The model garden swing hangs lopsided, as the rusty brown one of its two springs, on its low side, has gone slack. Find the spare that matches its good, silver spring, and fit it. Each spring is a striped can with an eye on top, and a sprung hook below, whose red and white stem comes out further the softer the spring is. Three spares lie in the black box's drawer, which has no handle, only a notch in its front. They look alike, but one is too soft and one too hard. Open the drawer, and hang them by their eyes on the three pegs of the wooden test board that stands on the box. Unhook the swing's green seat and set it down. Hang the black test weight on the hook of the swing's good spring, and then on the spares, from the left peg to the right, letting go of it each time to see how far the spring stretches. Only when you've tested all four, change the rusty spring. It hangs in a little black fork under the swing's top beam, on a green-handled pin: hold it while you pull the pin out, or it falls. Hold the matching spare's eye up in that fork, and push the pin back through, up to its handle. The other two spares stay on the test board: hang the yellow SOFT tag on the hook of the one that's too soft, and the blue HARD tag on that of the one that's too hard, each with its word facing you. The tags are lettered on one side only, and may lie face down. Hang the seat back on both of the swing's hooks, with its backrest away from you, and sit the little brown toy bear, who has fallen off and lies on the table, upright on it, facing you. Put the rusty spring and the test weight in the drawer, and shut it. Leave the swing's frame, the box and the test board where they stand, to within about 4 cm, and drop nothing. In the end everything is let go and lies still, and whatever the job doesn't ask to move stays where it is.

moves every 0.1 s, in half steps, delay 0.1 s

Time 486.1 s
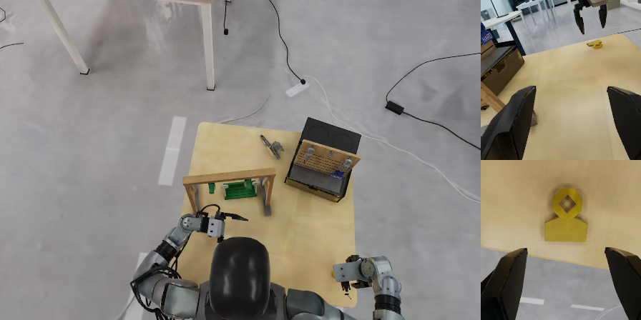C566 R596760265491600498492501600060e587696227 L512738297598513487484525404058e442728262

R506530497
R503532495498504500500
R503534495
R503526495
R503522493
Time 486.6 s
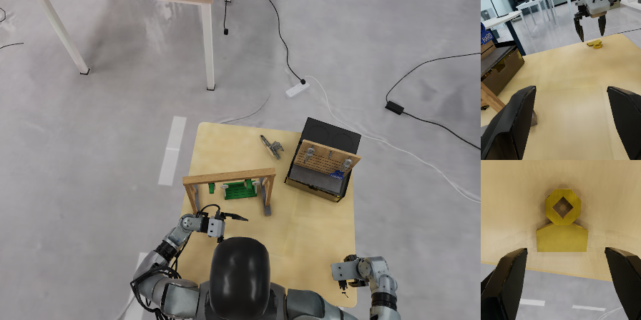C566 R596766266491600499494500600060e587699229 L512738297598513487484525404058e442728262

R501520494
R501518496
R501514494
R501510496
R502506498
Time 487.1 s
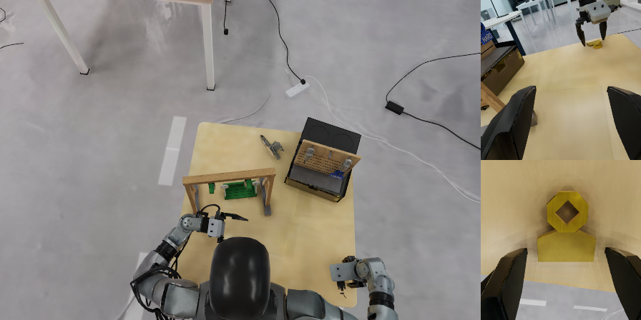C566 R596769266491600499494501600060e587701229 L512738297598513487484525404058e442728262

R501506496
R501506494
R501506494500502500460
R501506494500504500460
R501506494500504502460
